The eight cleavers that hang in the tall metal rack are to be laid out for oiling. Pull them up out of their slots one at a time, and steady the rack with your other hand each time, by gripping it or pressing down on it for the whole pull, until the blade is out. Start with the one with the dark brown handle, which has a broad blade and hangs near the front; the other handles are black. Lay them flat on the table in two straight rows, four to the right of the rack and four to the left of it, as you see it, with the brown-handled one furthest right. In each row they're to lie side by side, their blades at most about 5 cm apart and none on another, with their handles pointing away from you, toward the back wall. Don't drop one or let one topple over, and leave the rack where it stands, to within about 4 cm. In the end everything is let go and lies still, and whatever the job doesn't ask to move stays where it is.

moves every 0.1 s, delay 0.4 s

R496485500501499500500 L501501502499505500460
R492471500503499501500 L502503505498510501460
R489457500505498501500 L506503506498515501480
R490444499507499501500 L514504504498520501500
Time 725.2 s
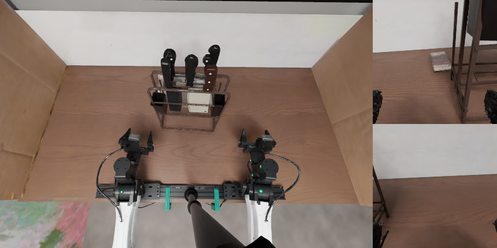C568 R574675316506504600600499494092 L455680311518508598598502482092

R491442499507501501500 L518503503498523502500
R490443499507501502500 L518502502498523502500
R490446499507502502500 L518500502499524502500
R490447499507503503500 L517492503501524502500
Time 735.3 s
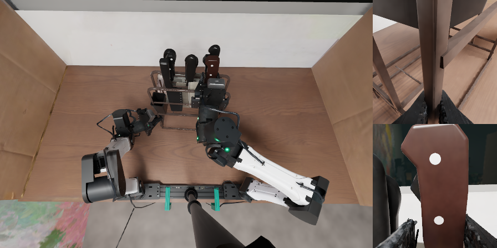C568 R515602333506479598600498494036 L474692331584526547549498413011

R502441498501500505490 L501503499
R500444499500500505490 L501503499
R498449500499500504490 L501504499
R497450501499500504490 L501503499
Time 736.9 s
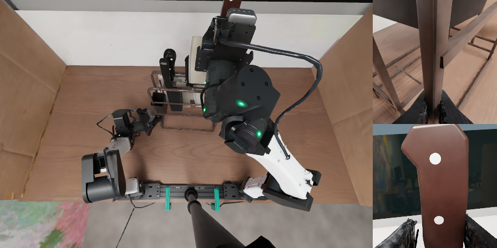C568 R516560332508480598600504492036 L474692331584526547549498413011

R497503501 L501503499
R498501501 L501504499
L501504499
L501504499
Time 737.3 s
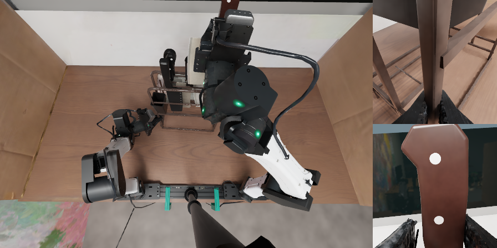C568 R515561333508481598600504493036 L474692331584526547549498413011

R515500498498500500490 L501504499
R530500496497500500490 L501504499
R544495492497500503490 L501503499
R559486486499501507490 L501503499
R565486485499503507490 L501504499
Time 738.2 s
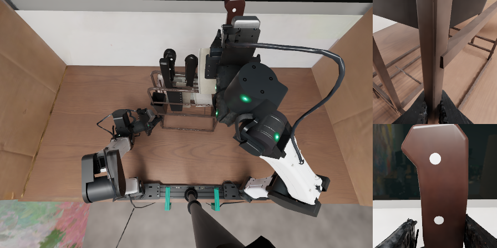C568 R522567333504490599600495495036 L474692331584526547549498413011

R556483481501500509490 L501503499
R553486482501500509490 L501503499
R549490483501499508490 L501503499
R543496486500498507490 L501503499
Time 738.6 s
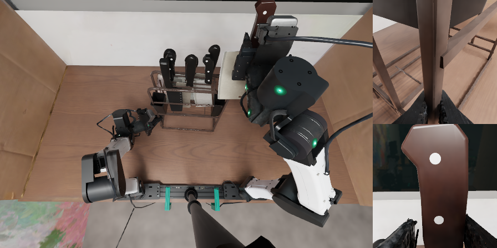C568 R538569332506498600600495494036 L474692331584526547549498413011

R539503487498497506490 L501503499
R534506488498497505490 L501504499
R527515492496496504490 L501504499
R522524496494495502490 L501504499
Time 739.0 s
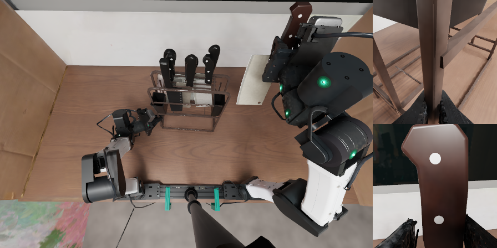C568 R555571331509505599600498491036 L474692331584526547549498413011

R519527499493496502490 L501503499
R517528501493496501490 L501503499
R517528500493496500490 L501503499
R517526499494497499490 L501503499
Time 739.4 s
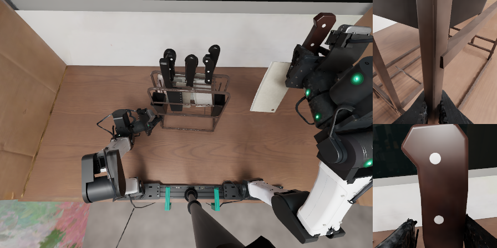C568 R569576330509513599600503491036 L474692331584526547549498413011

R518524498495498498490 L501503499
R518524499495498497490 L501503499
R519522499495498496490 L501504499
R520522500495498496490 L501503499
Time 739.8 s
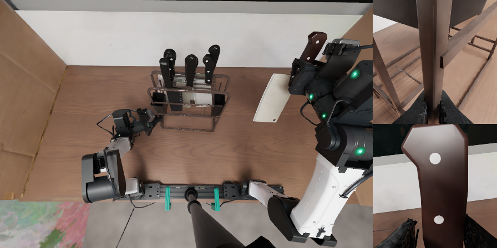C568 R576590332506527596600506492036 L474692331584526547549498413011

R520524501495498496490 L501504499
R520526502494498496490 L501504499
R521527503494499496490 L501503499
R523527504494499496490 L501504499
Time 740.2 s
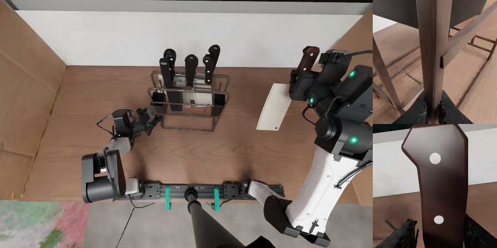C568 R582603334504538593599507493036 L474692331584526547549498413011

R524530506493499496490 L501504499
R525531507492499496490 L501503499
R525532507492498496490 L501503499
R525531506493498496490 L501504499
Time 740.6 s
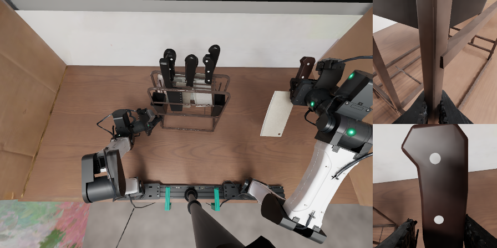C568 R588614334503547588600507493036 L474692331584526547549498413011

R525532506492498496490 L501503499
R525532507492499496490 L501503499
R525531507492499496490 L501504499
R526532506492499497490 L501503499
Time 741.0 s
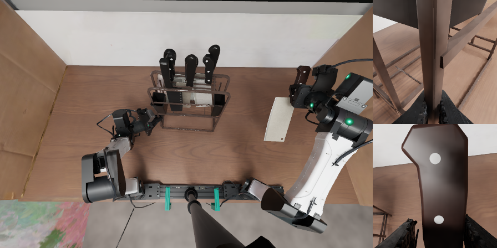C568 R595627336502557582600507494036 L474692331584526547549498413011

R528532505492499496490 L501503499
R528532505492499496490 L501503499
R527533505492499496490 L501504499
R528534505491499496490 L501503499
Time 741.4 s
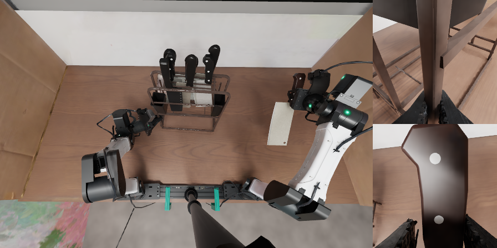C568 R601639338500566575600506494036 L474692331584526547549498413011

R529534504491500496490 L501504499
R530535504490500496490 L501503499
R531536504490500496490 L501504499
R531534503491500495490 L501503499
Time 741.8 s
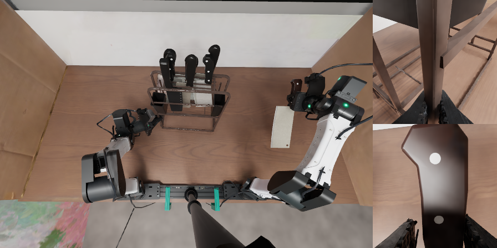C568 R607651341498573568600506495036 L474692331584526547549498413011

R532533503491500495490 L501504499
R532531503491500495490 L501503499
R532531504491499495490 L501504499
R533528505491499494490 L501503499
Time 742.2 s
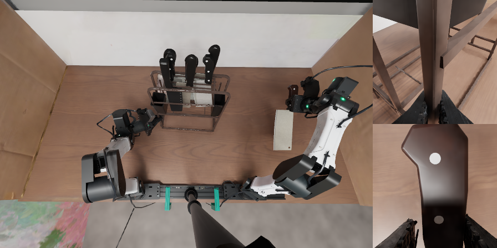C568 R613665343497581559600507496036 L474692331584526547549498413011

R535524507492499493490 L501503499
R535520507493500493490 L501503499
R536523506492500494490 L501503499
R536525504492500494490 L501504499
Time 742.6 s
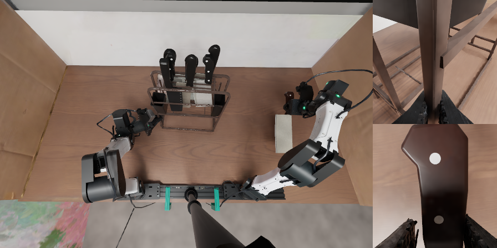C568 R619680343495588547600508496036 L474692331584526547549498413011

R535526503491500495490 L501504499
R534527502490499495490 L501504499
R535527503490499495490 L501504499
R532523502492499495490 L501503499
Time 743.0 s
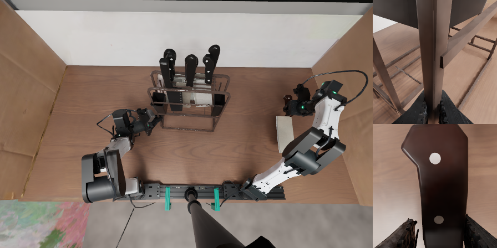C568 R626691346495592538600507497036 L474692331584526547549498413011

R530524500493500495490 L501504499
R529525499493500495490 L501503499
R524515498495500495490 L501504499
R521516497496500495490 L501504499
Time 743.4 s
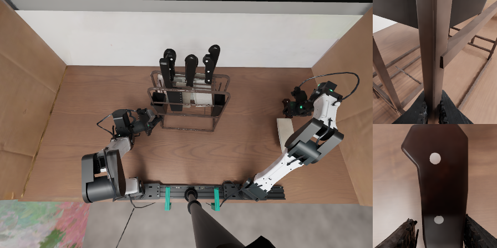C568 R632704348495596528600506497036 L474692331584526547549498413011

R520514497497500495490 L501503499
R521515499498500495490 L501503499
R519511497498500495490 L501504499
R518509497499500495490 L501504499
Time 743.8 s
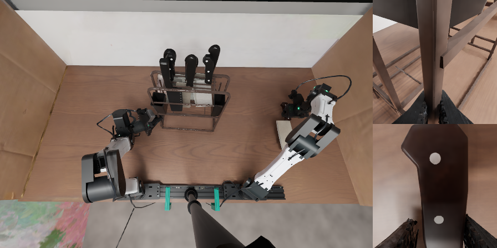C568 R636714349494598521600506497036 L474692331584526547549498413011

R517506497499500495490 L501503499
R515509495499500496490 L501503499
R513511493498500497490 L501504499
R512512492498500497490 L501504499
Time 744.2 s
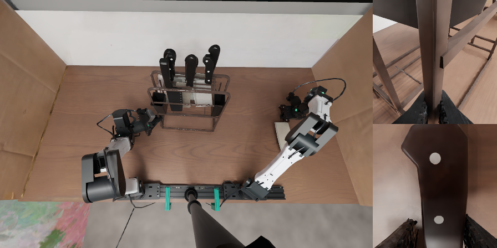C568 R637719349495598519600506497036 L474692331584526547549498413011

R510514489496500498490 L501504499
R510515489496501498490 L501504499
R510515489496501498490 L501504499
R510511489497501498490 L501504499
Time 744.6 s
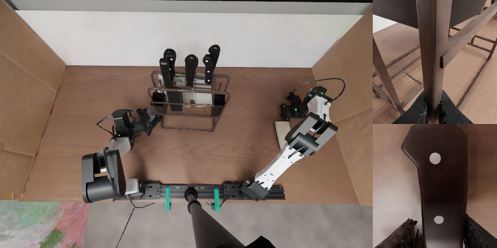C568 R639721351497598521600503498036 L474692331584526547549498413011

R509508489497500498490 L501503499
R509506490497500498490 L501504499
R510505490497501498490 L501503499
R510504490497501498490 L501503499
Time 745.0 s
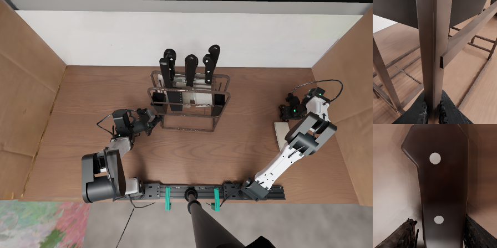C568 R639724351497598521600503498036 L474692331584526547549498413011

R510504490497501498490 L501503499
R509504492497500498490 L501503499
R506503494 L501503499
R502502497 L501503499
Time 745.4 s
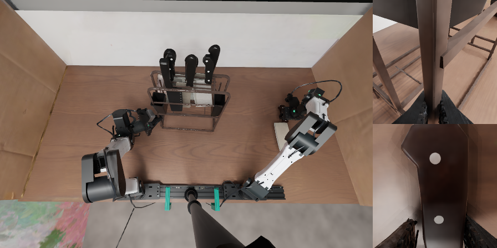C568 R639724351497598521600504498036 L474692331584526547549498413011

R501502498 L501503499
R501502498 L501503499
R500502499 L501503499
R500502499 L501503499
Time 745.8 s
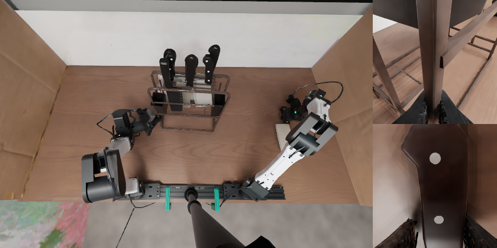C568 R641725349499598519600502498036 L474692331584526547549498413011

R500502499 L501503499
L501504499
L501503499
L501503499
R501501500500501500515 L501504499
R501501500500501500515 L501504499
R500501500500501500514 L501504499
R498501501 L501503499
R498501500 L501504499
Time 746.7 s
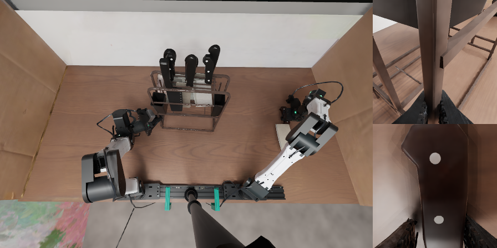C568 R641725349499598519600502498037 L474692331584526547549498413011

R498501501 L501503499
R497478500 L501503499
R497454500 L501504499
R493433503506500499500 L501503499
R491421506513500496500 L501504499
R476418500519500497500 L501503499
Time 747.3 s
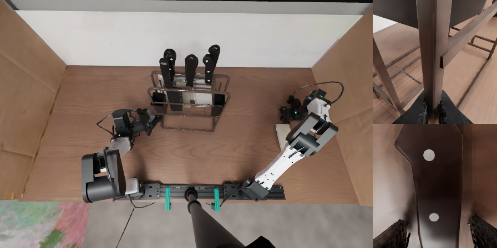C568 R642725348499598517600501498050 L474692331584526547549498413011

R463418495524499497500 L501504499
R454427491525499499500 L501503499
R449436489525499501500 L501503499
R446442489525499502500 L501504499
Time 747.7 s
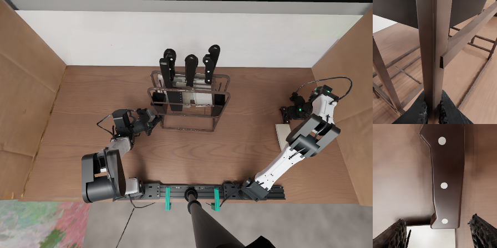C568 R639712346497599517600503497050 L474692331584526547549498413011

R443443489525498503500 L501503499
R440442490525497503500 L501504499
R441442490525497503500 L501504499
R441444488525497503500 L501504499
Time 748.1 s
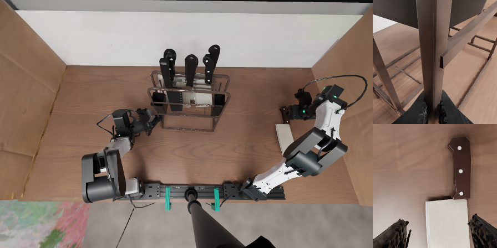C568 R629692341501592539600500496050 L474692331584526547549498413011

R441445487525497503500 L501503499
R441447486524497503500 L501503499
R442448485524497504500 L501504499
R443450484523498504500 L501504499
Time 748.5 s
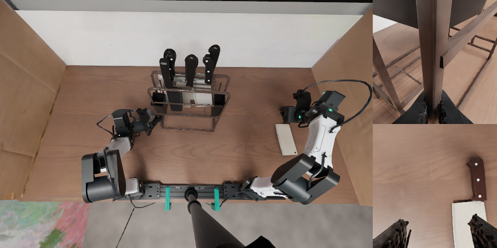C568 R613676337502580559600500497050 L474692331584526547549498413011

R444451482523498504500 L501504499
R445452481522498504500 L501503499
R448454480521499504500 L501503499
R452456480521501504500 L501504499
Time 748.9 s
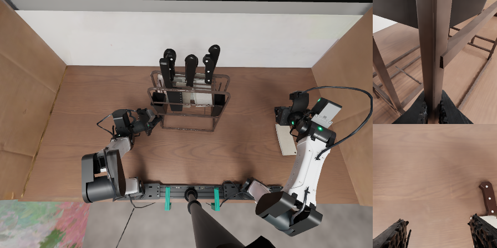C568 R597659333501563577600500499050 L474692331584526547549498413011

R455457479521502504500 L501504499
R459458479520504504500 L501503499
R463458479520506504500 L501503499
R465460481520509504495 L501503499
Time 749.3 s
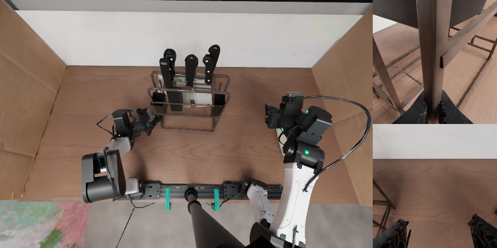C568 R579642328495542590600500505050 L474692331584526547549498413011

R468463483519511504495 L501503499
R477472488516514503500 L501504499
R485479492513517503500 L501503499
R487488496509517502500 L501503499
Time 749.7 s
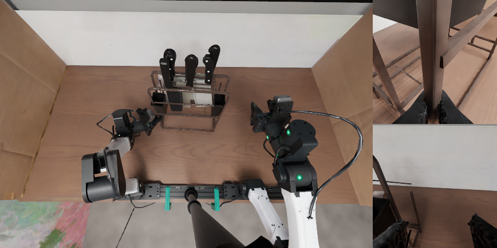C568 R558626321487520597599500514050 L474692331584526547549498413011

R483493499507515500500 L501503499
R481495499507513499500 L501504499
R478496499506511498500 L501504499
R475500500504509497500 L501504499
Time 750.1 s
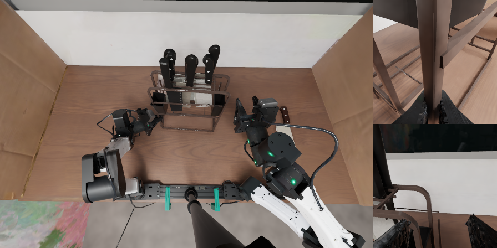C568 R542614318487500599599503513046 L474692331584526547549498413011

R472501501504508497500 L501504499
R471500501504507497500 L501504499
R469501500503506496500 L501504499
R470497500503506497500 L501503499
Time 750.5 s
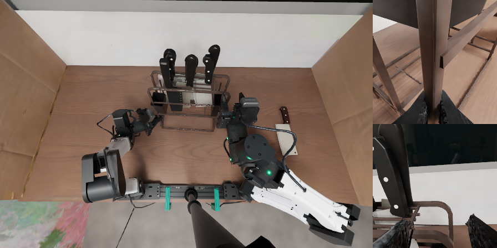C568 R530610320496492600600505505046 L474692331584526547549498413011

R472494499504505498500 L501503499
R483489497503503499500 L501503499
R487487496503502499500 L501504499
R489483496504502502500 L501504499
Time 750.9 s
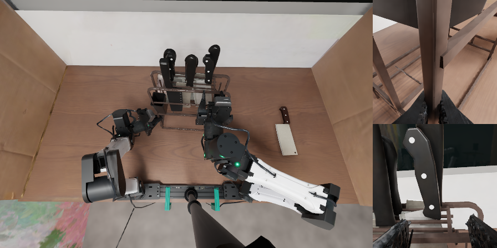C568 R516613324501487599600502499046 L474692331584526547549498413011

R487484496503501502500 L501503499
R488488495 L501503499
R491486494503500501500 L501504499
R494485494503500503500 L501503499
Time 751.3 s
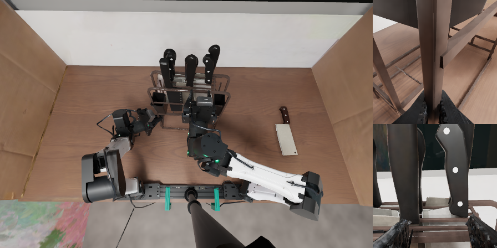C568 R508614325505485599600501495046 L474692331584526547549498413011

R494486494503500502500 L501503499
R494487494502499502500 L501504499
R494486494502499502500 L501503499
R495485494503499503500 L501504499
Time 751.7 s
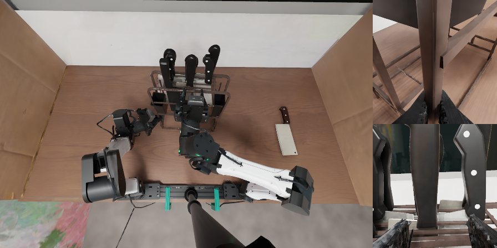C568 R503613326507483598600499493046 L474692331584526547549498413011

R497486494503499503500 L501504499
R500487493502499502500 L501504499
R501487493502499503500 L501504499
R502485492502498504500 L501503499
